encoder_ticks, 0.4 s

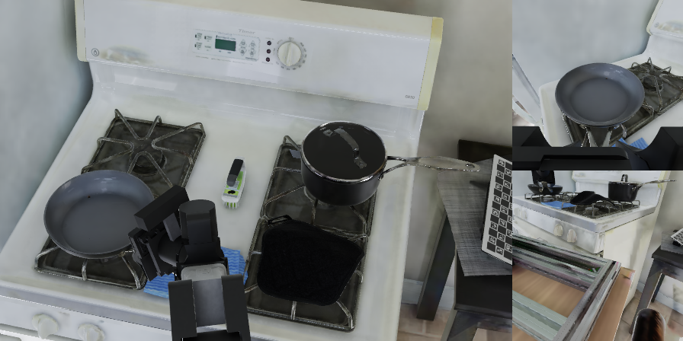R joints 20 100 52 21 -37 -16, 387 244 88, 46 81 -36, 87 -50 -2, 51. Camera -349 -123 1141, 67 15 -73, 22 -98 0
2281,3183,2638,2289,1626,1871,51

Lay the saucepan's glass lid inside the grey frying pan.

2280,3105,2737,2126,1627,1873,50
